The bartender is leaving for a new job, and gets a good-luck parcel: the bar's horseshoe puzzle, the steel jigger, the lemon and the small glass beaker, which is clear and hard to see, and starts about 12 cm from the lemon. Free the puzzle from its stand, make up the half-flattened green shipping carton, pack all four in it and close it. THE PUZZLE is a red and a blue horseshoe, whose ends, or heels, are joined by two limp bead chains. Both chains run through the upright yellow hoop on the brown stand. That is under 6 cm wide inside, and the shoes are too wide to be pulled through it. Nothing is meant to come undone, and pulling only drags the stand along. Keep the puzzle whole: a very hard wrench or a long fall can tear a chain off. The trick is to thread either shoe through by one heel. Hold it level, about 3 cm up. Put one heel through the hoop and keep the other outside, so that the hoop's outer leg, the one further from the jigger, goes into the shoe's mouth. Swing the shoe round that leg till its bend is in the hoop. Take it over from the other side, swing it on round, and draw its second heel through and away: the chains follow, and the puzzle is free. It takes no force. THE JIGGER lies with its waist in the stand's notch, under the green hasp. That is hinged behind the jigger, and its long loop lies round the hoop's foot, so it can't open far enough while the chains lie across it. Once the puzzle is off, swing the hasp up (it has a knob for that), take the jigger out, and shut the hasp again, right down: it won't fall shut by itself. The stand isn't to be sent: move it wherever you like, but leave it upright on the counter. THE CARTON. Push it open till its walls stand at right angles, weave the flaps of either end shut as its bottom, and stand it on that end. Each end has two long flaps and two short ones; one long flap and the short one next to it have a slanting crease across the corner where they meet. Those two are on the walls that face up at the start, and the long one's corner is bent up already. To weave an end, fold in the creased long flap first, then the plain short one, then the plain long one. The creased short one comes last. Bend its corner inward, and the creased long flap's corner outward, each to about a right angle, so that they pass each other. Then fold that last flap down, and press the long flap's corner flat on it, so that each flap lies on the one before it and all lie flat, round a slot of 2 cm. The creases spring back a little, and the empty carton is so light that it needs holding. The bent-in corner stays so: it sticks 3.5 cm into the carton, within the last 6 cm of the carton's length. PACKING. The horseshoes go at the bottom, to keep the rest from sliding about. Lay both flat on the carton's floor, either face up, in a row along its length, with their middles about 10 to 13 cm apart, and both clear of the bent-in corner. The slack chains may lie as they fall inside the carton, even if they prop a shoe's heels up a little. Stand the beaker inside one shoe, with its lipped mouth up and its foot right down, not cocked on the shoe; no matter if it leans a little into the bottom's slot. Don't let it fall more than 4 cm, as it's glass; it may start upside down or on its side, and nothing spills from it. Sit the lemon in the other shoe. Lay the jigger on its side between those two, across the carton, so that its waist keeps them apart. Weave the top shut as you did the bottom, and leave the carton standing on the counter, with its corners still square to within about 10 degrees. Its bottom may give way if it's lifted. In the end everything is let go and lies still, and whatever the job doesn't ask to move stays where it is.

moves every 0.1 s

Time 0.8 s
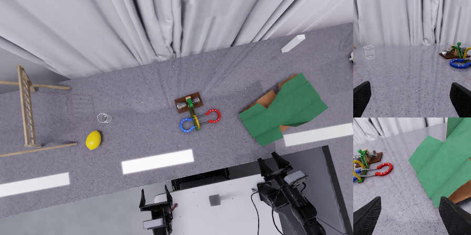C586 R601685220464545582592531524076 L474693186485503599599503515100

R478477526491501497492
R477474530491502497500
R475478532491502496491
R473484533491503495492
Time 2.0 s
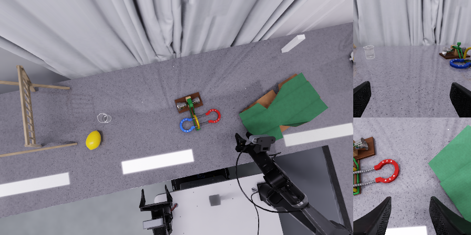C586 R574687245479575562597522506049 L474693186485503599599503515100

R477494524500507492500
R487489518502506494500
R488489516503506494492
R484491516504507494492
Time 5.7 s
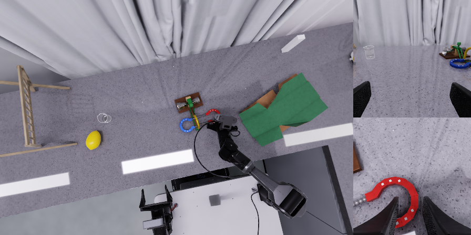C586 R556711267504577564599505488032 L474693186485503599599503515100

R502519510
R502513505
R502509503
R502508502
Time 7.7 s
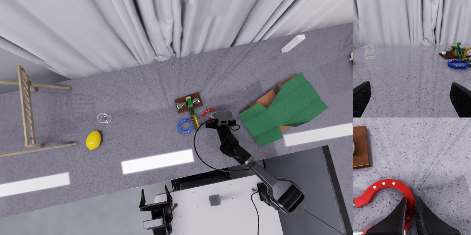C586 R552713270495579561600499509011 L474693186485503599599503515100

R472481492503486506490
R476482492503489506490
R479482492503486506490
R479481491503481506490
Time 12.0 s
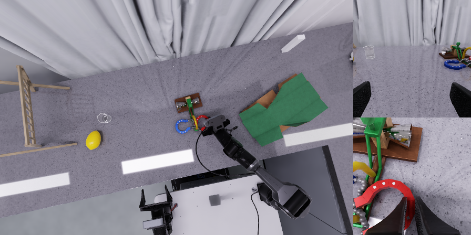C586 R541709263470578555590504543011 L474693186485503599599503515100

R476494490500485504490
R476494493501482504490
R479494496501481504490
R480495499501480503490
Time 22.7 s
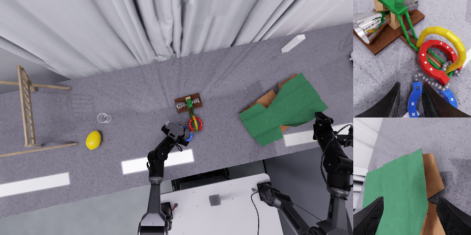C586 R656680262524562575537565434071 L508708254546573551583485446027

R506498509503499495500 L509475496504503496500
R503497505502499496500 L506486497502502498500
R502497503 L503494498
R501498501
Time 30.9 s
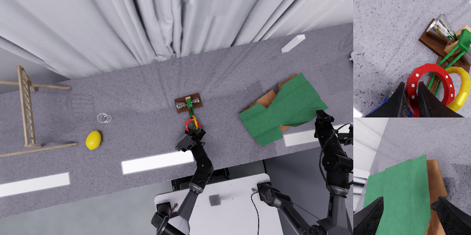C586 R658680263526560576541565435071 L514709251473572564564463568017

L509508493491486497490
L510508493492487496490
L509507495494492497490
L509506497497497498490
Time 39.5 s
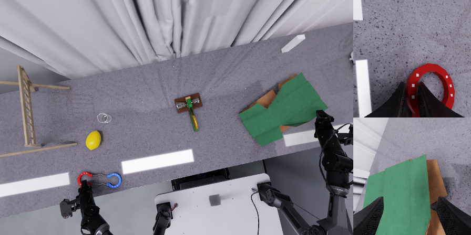C586 R658680263526560576541565435071 L382715180445578528503468595018

L500499500500500500518
L500499500500500500513
hold
hold
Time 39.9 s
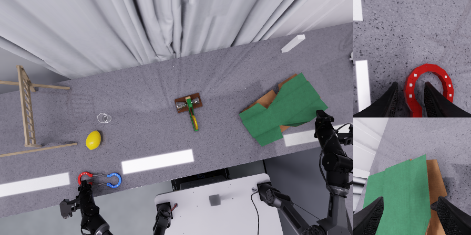C586 R658680263526560576541565435071 L382715180444578528503468595033

hold
L508491497
L514483494
L518474492
L521471491
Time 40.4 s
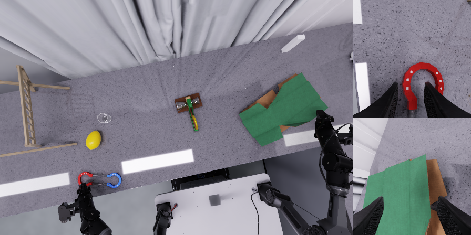C586 R658680263526560576541565435071 L384707179443577529504467594033

L518468493500500497500
L513463496
L509462498
L516467506499504499500
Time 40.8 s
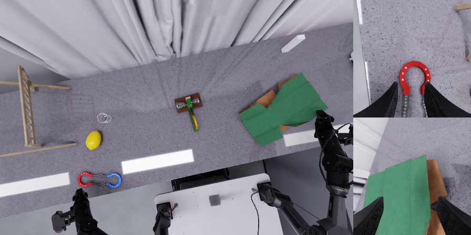C586 R658680263526560576541565435071 L388694177443576529504467594033

L524473513498508499500
L521484513499508499500
L525494519499511499500
L529501524498514500500
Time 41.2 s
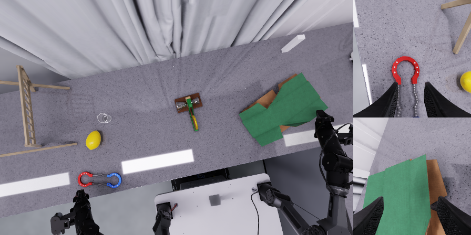C586 R658680263526560576541565435071 L394686181443575533513468594033

L534504529499516500500
L537508530499516500500
L537509531499517500500
L536508532499517501500
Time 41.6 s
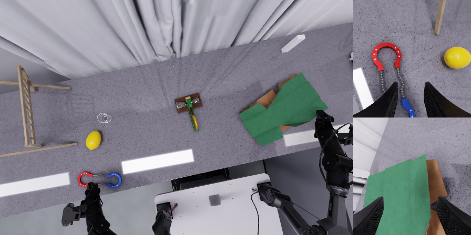C586 R658680263526560576541565435071 L406686189448574542530470590033

L535507532499517501500
L536507533500517501500
L535508532500516501500
L536508532499516501500
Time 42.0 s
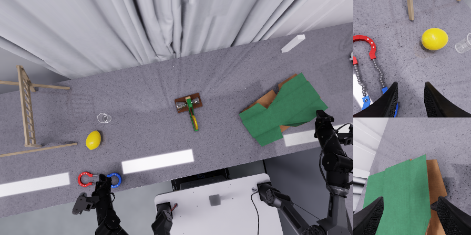C586 R658680263526560576541565435071 L417686199454573551547471583033

L536508532499517501500
L535508531499517502500
L534508531498517502505
L535508532498517502505
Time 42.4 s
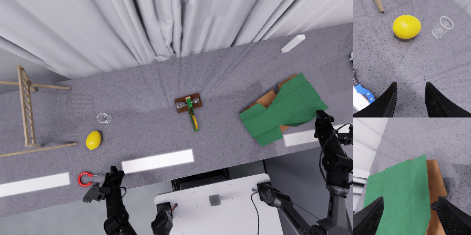C586 R658680263526560576541565435071 L429685208462572559563473573036

L535508531498516502500
L535508530498516503500
L535509531498516503500
L534510531498516502500
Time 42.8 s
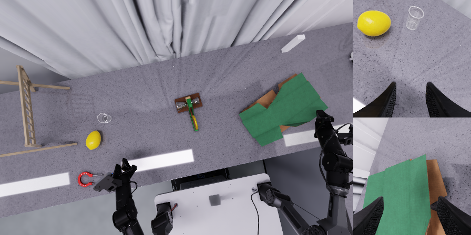C586 R658680263526560576541565435071 L440685217471570565576476560037

L534511532498516502500
L534510533497517502500
L534508533498517503500
R503505507 L535507534498517503500
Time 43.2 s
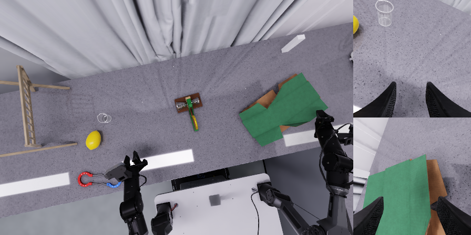C586 R658680263526560576541565435071 L451685225480570569587480546037

R505510515 L536507534498517503500
R507514520 L536507534498516503500
R508513523 L537507534499516503500
R508509523 L538507534499517502500
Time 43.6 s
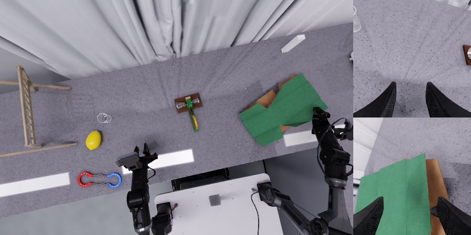C586 R659686268525562575540563434071 L462686235490570570594484529037

R507507522 L537506533499517503500
R506505520503500499500 L538506533499517502505
R506504519503500499500 L539505532499517502505
R506502517503500499500 L539506531498516502500
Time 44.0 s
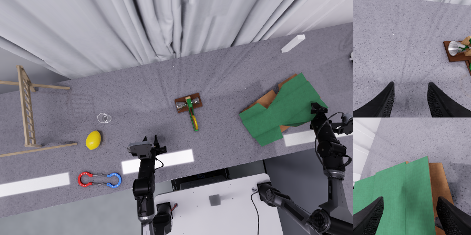C586 R661690273526562574540563434071 L473685245500570572599488511041

R505499514503500500500 L540506530498517502500
R503497511503500500500 L541506529498517502500
R502495509503500499500 L540506528498517502500
R501494507503500499500 L541505527498517502500
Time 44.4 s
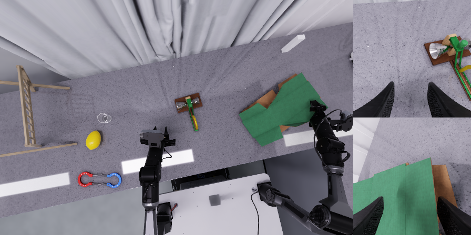C586 R662692276525562574540563434071 L484686255510571570600492494041

R501492505503500500500 L542505527498517502500
R501492504503500500500 L542504525498517502500
R500491504503500499500 L543503525498517502500
R500493503 L543502524498517501500
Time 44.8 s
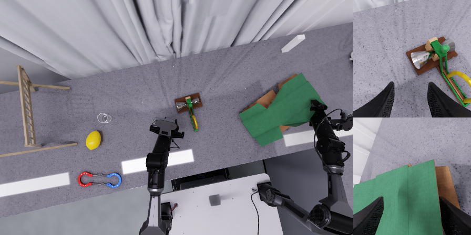C586 R662691277526561575540564435071 L495686264519572567597497476041

R500495502 L541501522498516501500
R501497501 L532501514498512500500
R500498500501500500460 L528500510498511499500
R500499500500500500460 L526498509499510499500
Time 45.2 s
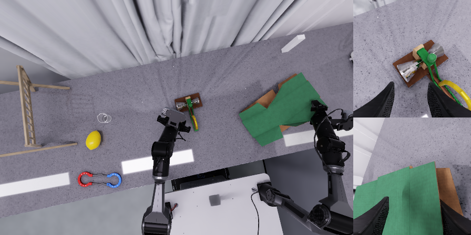C586 R662690277526560576540565435047 L503688271525574563593499464041

R500499500500500500460 L526497508499510499500
R500500500500500500463 L525497506499509499500
R500500499500500500476 L522497503499507498500
R500501499500500500494 L520496502499506498500
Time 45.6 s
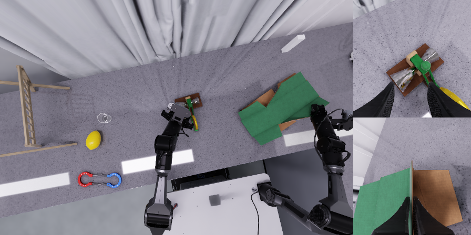C586 R662690278526559576540565436003 L507688275528575561591501458041

R500502499 L519495501499506497500
R500502499 L518494500499506497500
L518494500500506498500
L518494499500506498500
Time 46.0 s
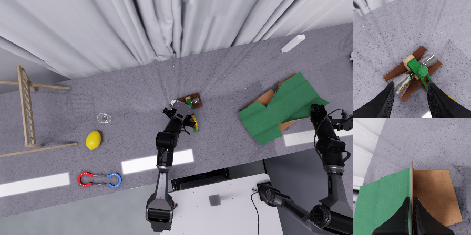C586 R662690278526559576540565436003 L509689277529575559589501454041

L516494498500505497500
L514493496499504497500
L512493495499503497500
L512493494500502496500
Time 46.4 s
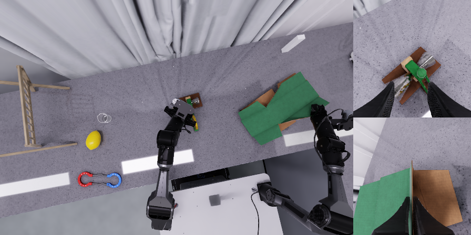C586 R662690278526559577541565436003 L510689277530576558588501453041

L512493494500502496500
L511493494500502497500
L509492495500502497500
L506493496
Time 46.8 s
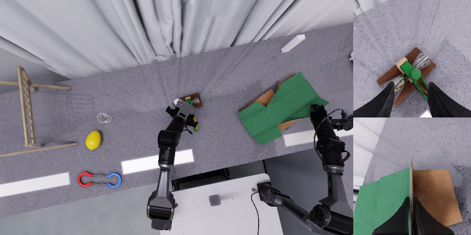C586 R662690277526559577541565436003 L512689277533575557588499452042

L503494497
L501495498
L500496499
hold
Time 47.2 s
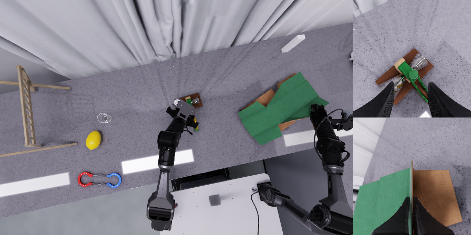C586 R662690277526559577541565436003 L513688276534575557587498451042

hold
hold
hold
L504512506498501501500
L508522511496502502500
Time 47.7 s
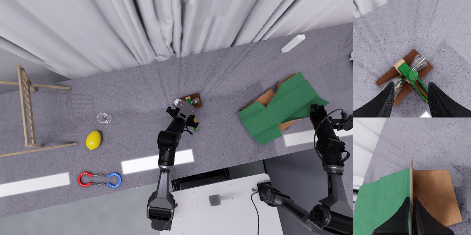C586 R662690277526559577541565436003 L513687277534575557587498451042

L507524510496502503500
L507530510495501503500
L505529510496500503500
L504525510496500503500
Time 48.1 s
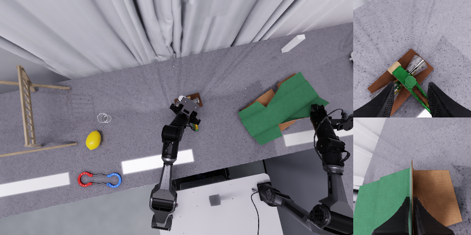C586 R662690277526559576541565436003 L517694280534577554586498448042

L502520507497500502500
L501517507
L501515507
L501514507
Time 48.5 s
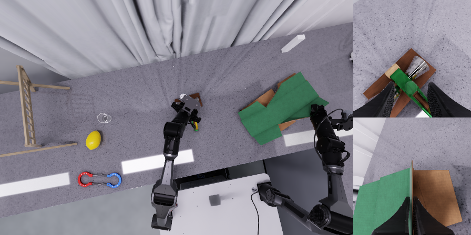C586 R662690277526559576541565436003 L518698282534578552585498448042

L501513506
L501513506
L500510505
L500509505
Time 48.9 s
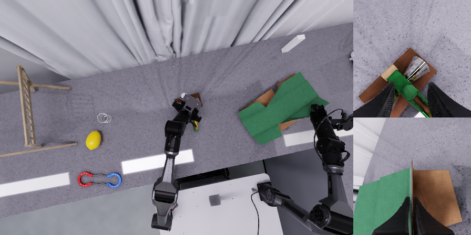C586 R662690277526559576541565436003 L519701283534579551585498447042

L500509506
L499507506
L498506505
L498504504
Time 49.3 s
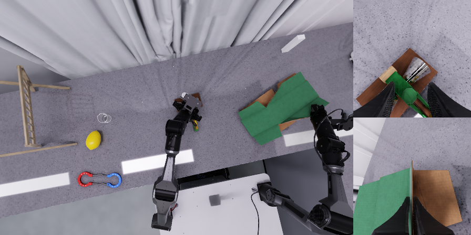C586 R662690277526559576541565436003 L519702283534579551585497447042

L497503503
L497504503500498501460
L498504503500498501460
L498503503500499501473
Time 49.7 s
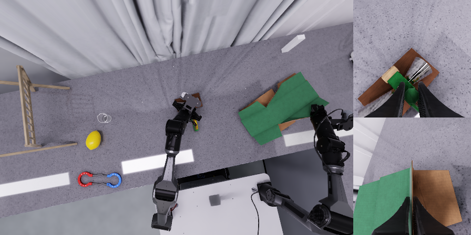C586 R662690277526559576541565436003 L519702284533579552585498448016

L499503502500499501485
L499503501500500501485
L499502501500500501485
L499502501
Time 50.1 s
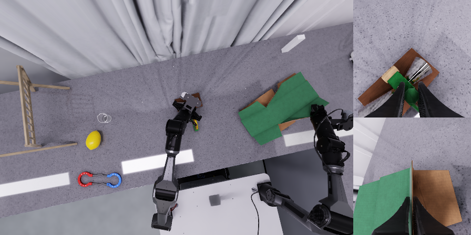C586 R662690277526559576541565436003 L519702284533579552586498448016

L499502501
L499502501
L499502501
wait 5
L491501495500499500490
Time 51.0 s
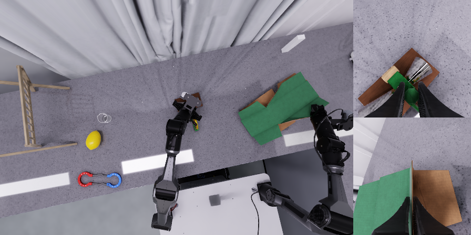C586 R662690277526559576541565436003 L519702284533579552586498449016

L483501490500497500490
L471502482500495500490
L462503474498495501490
L462504475497496501490
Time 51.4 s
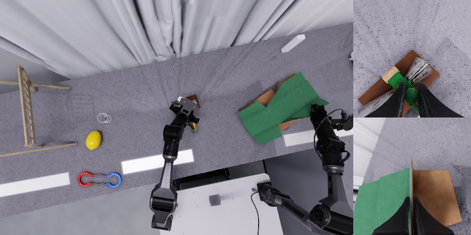C586 R662690277526559576541565436003 L514702280531577556588499453016

L459504474497495501490
L456503472497494501490
L457504473497494501490
L456504472497494501490
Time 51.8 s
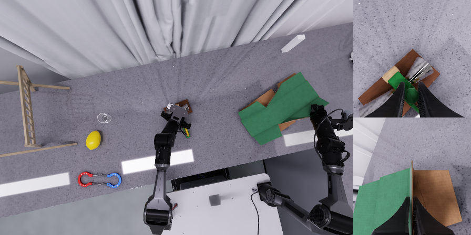C586 R662690277526559576541565436003 L503702273527577557591499458016

L455503471497493501490
L458504473497494501490
L457504473497494501490
L456504472497493501490
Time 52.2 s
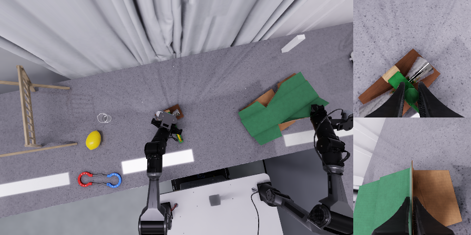C586 R662690277526559576541565436003 L492702266523578558594499465016

L460504473497494500490
L459504472498493500490
L458504471498493500490
L463504474498493500490
